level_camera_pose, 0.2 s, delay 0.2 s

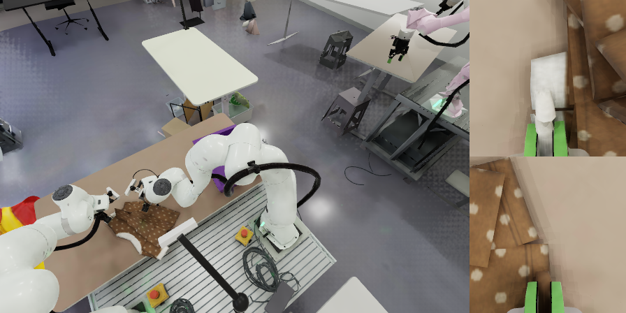R -454 1055 459, -50 85 19, 26 -7 96, 12. L -637 1063 370, -3 100 6, 88 5 -48, 12. Camera 1081, 0 82 58, 100 0 0
R386764365450585519526493596012 L341766342497600506588505452012

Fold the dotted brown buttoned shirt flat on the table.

R387763367450585519526493596000 L341766342497600506587505452000
